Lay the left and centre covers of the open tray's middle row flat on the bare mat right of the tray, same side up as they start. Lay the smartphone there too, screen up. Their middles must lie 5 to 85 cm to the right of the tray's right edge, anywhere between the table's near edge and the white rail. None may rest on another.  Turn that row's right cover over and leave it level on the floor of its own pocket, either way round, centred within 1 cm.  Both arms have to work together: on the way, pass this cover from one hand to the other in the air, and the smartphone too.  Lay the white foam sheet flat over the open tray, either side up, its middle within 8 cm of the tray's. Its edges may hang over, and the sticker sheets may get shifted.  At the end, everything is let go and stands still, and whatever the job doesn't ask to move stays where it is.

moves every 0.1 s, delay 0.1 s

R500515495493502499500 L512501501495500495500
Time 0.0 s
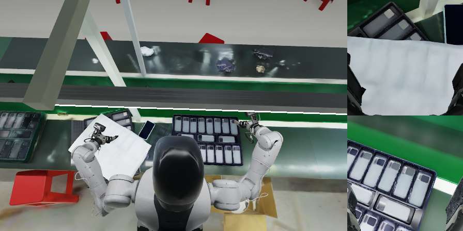C568 R618755350471559576594502534121e614760240 L393781332532560573591501459121e410765220

R499529489487505497500 L525502503490499489500
R498526490489504497500e515486485 L523501502492500492500e479485494
R497526490489503497500e520480484 L523501502492501492500e477483494
R501533486485504495500 L527505500489501490500
R499527489488503496500 L523504501492501492500
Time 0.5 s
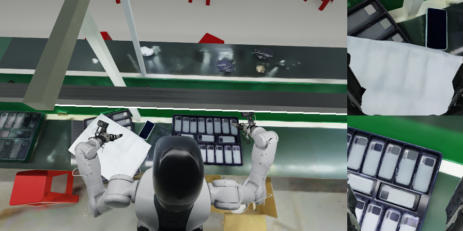C568 R617767346478573565596505526121e619755236 L404782332541565564590481462121e402760220

R499526490488503497494e515480495 L523501503492500491500e483488503
R499531487485505497494e520473496 L527501504490499489500e478484505
R502527488488504496500 L521504501491501493500
R500527489488503496500 L522504501491500491500
R500532487485505496500e514476507 L526502503490499488500
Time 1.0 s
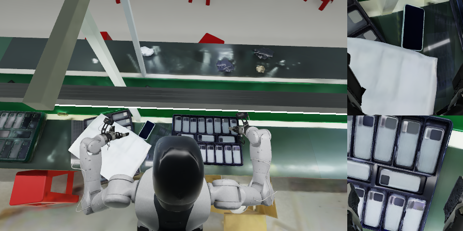C568 R616781341486586549598506517116e624747235 L416783333551567554586460468121e395755223

R500525490489503497500e515472506 L522501503492500491500e483486507
R503524490489503496495 L521501504492500492500e480482508
R502531488485505496495 L525505501489500490500
R500525491488504497500e505487515 L522503502492500491500
R500522493490504498500e503490515 L522501503492500491500e492494513
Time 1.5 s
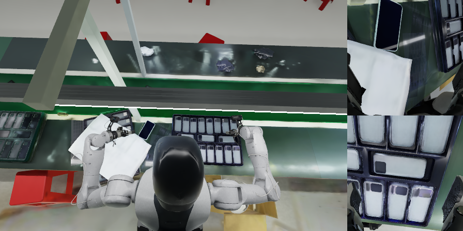C568 R616795335493595529599505509112e628740239 L427783334561566544578442477121e390752228

R503526489487505496500 L526501504490500490500e491493515
R500524491489504497500 L522503503492500492500
R496517496493503499495e498500513 L520501503495500494494
R499514496494503499495e500494512 L519501503495500495494e497498509
R502511496494502498500 L518501503496500495500e496496509
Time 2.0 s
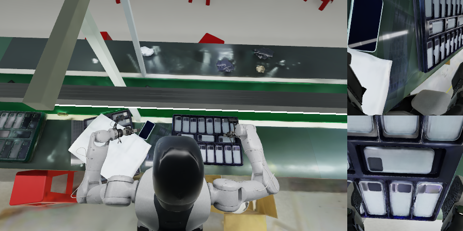C568 R615807330497599510600503501109e628740246 L440784335571561535569428487117e388751234

R501508498495501499500 L512501502497500497500
R499507499497501500500 L510501501497500497500
R500506498498501500500e503491506 L509500502498500498500
R500505498497501499500e504488506 L508501502498500498500
R505503499498501498500 L507500501
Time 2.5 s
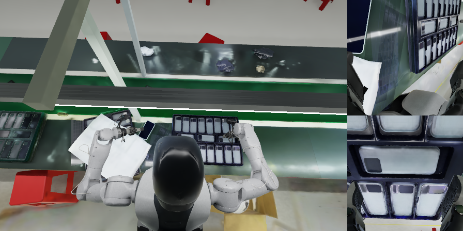C568 R614811329498600503600502499107e628739250 L445784335574560532565424491115e388751237

R502503500498501499500 L507500501499500498500e496496503
R501504498 L507500501498500498500e496495503
R500504499498501500500e502493505 L505501500
R500502499e502492504 L503500501
R504499501
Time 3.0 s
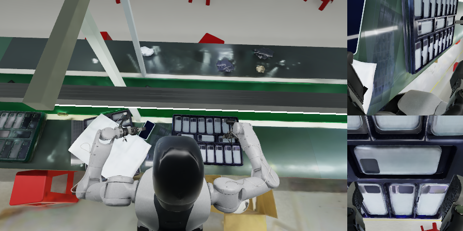C568 R614813328498600499600502497107e628737252 L448784335575559531563423493115e387750239

R502499501
hold
hold
R501503500
R501505500
R501506499
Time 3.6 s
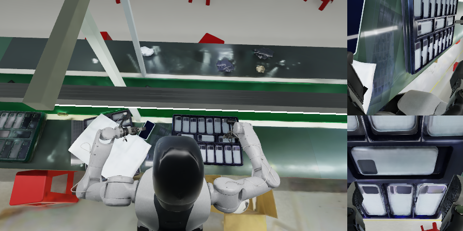C568 R615813328499600499600501497107e628736252 L449784336575559530563423493115e387750239

R500507498
R501508498e502493501
R501508498e503492502
R504505499501500498500
R502505500
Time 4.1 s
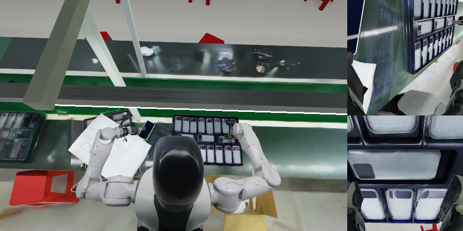C568 R616817328499600499600501497107e629735253 L449784336575559530563423493115e387750239

R500506498
R500507498
R500508499
R500507499
R500507498e501496503
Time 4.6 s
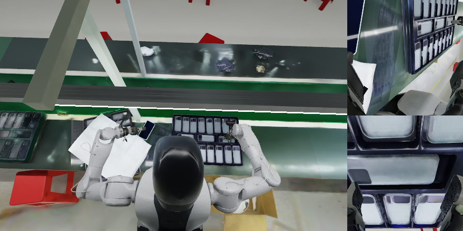C568 R616819328500600501600500497107e629735253 L449784336575559530563423493115e387750239

R500508498e501496503
R502505500
R501505501
R499507500
R499507500
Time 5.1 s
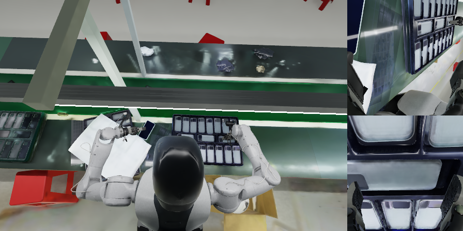C568 R616822327500600500600500497107e628734253 L449784336575559530563423493115e387750239

R499505499
R499504499
R500504499
R500505499
R500505499
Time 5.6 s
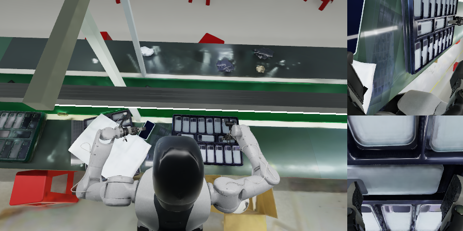C568 R616824328500600500600500497107e628735254 L449784336575559530563423493115e387750239

R499505498e501496503
R499504498e501495503
R500500500
hold
hold
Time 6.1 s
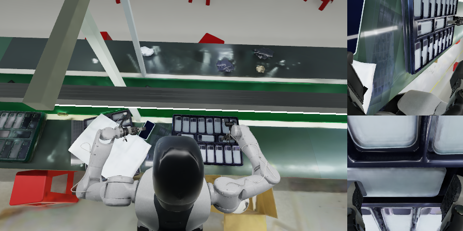C568 R616825328500600500600500497107e628734255 L449784336575559530563423493115e387750239

hold
R500500500
R500499500
R500499500500500500460
R500499500500500500460
R502500499500500500460
R502501498500500500460
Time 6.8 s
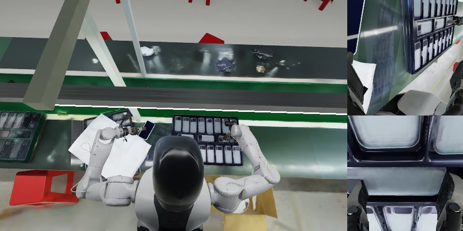C568 R615825328500600500600500497094e628734255 L449784336575559530563423493115e387750239

R502501498500500500460
R501501498500500500460
R501491498
R501481498
R500470501
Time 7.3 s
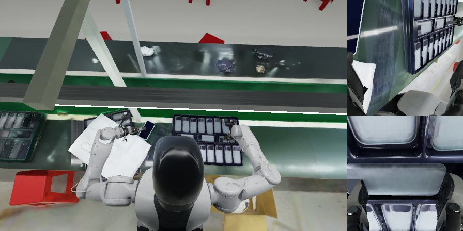C568 R616823327500600500600500497094e629733254 L449784336575559530563423493115e387750239

R500463503
R500475503
R500490503
R499498500
R499498500
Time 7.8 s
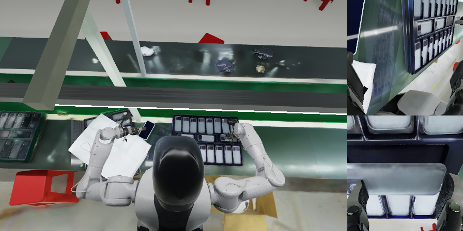C568 R616813327500600500600500497093e631729252 L449784336575559530563423493115e388751240

R499498500
R499498500
hold
R487494506506499500490 L514501502496500495495
R474489511511498501490 L529502505493499491495
R468489510512497501490 L536502506492499490500
R469489509512497501490 L536501506492500491494
R468489510513497501490 L536501507492500491495
R469489510513497501490 L536501507492500490500
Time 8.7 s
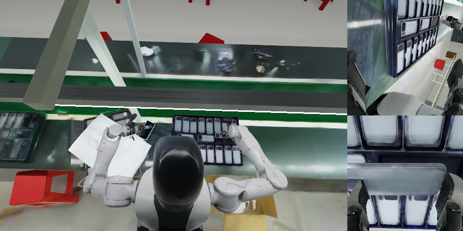C568 R603807334499598520600501500093e632727250 L464785337582551524552415506108e394757246

R469490509512497501490 L536501506492500490494
R469489510512497501490 L536502506491499491494
R468489510513497501490 L535502507491499491500
R467489510513497502490 L536501507492500490495
R466490509512497502490 L536501507492500490495
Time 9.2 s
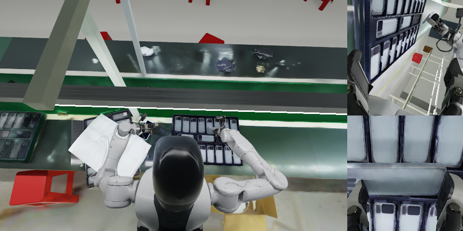C568 R588801341497590543600501504093e632728249 L482786340590540518537409521100e405763253

R467489510512497501490 L535502506492499491500
R466489510513497502490 L535502507492499491494
R465490509513497502490 L536502507491500490495
R466491508512497501490 L535501507491500490500
R465491508512497502490e489523504 L535502506491499491494
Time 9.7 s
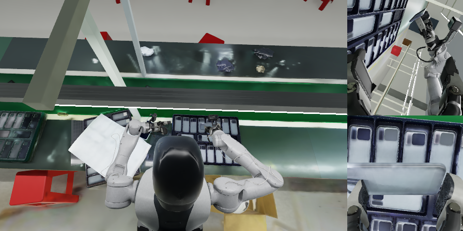C568 R575795347495578562600501507093e630732250 L499786342595529513523409534092e416768258

R465490509512497502490e488525504 L536502506491499491494
R465491509512497502490 L536502506492499491500
R478495505507498502490 L535502507492499491495
R490501499 L535502507491500490495
R498502499 L532501506492500491500
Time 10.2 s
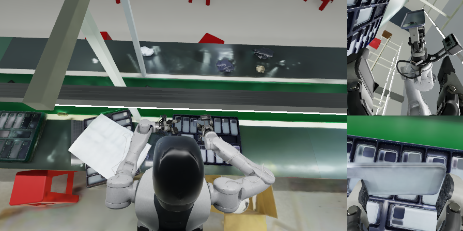C568 R560789352491564576599500512093e625742253 L519787345598514511506414551083e431771263

L521501504495500495500
L517501503496499496495
L516501504496499495495
Re497507496 L516501503496500495500
Re497508495 L512501503497500497500
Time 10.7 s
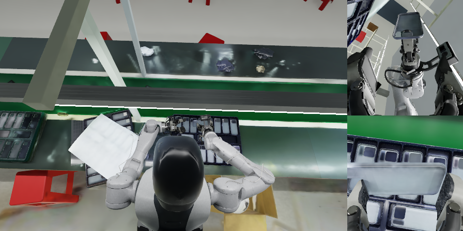C568 R560790352491564576599500512093e625742253 L530787346599505511497419559077e441770266

L510500502497500497500
L508500502498499498500
L506500502499499498500
L505500502499500498500
L505501502498500498500
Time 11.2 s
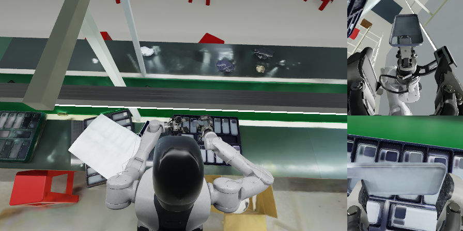C568 R560790352491564576599500512093e624744252 L535787347599501511494422562077e445770268

L505500502
Re497507496 L504500502499500499500
Re497506496 L502500502
hold
hold
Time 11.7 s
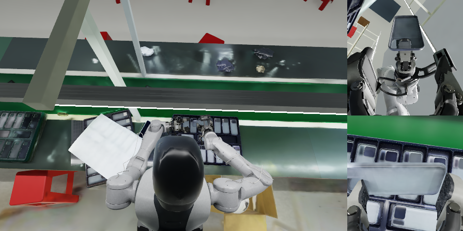C568 R560790352491565576599500512093e624745251 L537787348599500511493423564077e447769269

R501498501
R501499500
R501500500
hold
hold
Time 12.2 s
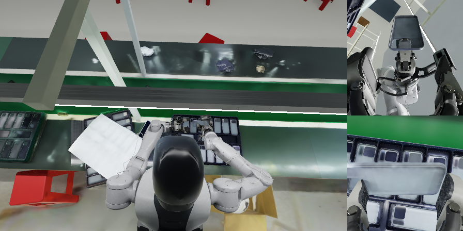C568 R560790352491564576599500512093e624745251 L537787348599500511493423564077e447769269

L510500501
L519501502
L522501502499500500500
L513501500
L510501500500500500495
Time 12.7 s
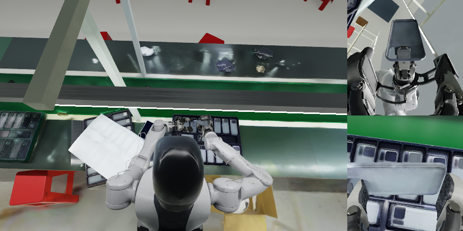C568 R560790352491564576599500512093e624745251 L543787348599499512492424564077e451768271

L510502501500500500495
L511502500
L509502500
L508502500
L508502500
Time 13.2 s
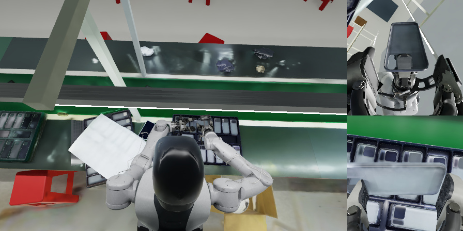C568 R560790352491564576599500512093e624745251 L547787349599498512491424565072e453767272

L507502500
L507501500
L506501500
L503501499501500501460
L501502499500500501460
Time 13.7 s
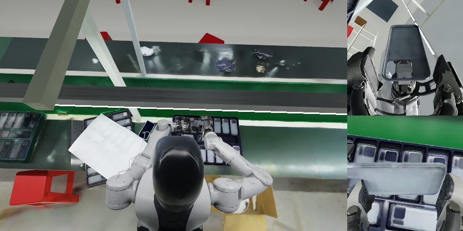C568 R560790352491564576599500512093e624745251 L550787349599498512491424564066e455766273

L501502499500500501460
L500502499500500501460
L500502499500500500460
L500501499500500500460
hold
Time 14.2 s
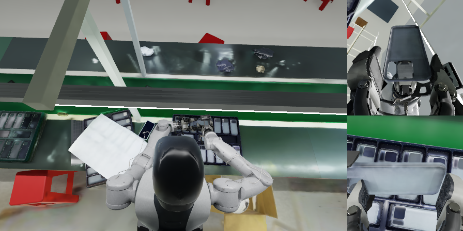C568 R560790352491564576599500512093e624745251 L550787349599499512491424564059e455766273

hold
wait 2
R500500500500500500514
R500499500500500500513
R500499500500500500511
hold
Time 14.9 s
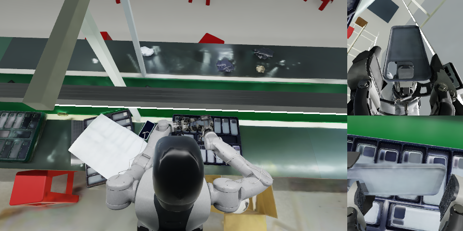C568 R560790352491564576599500512104e624745251 L550788349599499512491424564059e455766273

hold
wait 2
R502490489
R504480478
R505477473
R507485486491500498479 L500500500522500504490
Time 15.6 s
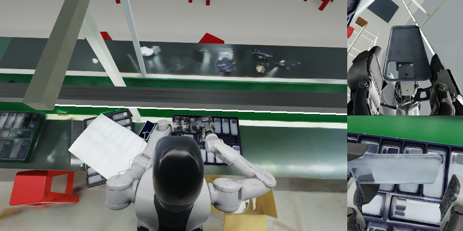C568 R560785347491564576599501512105e626742249 L550788349599499512491424564059e455766273

R509491500483500497479e497499516 L500500500543500507490
R511486512484500497465e491503525 L500501499548501508490
R510486513484501497476 L500502499548501509490
R510488513483501497465 L500503500548500509490
R508488514483500498476 L500502500548500509490
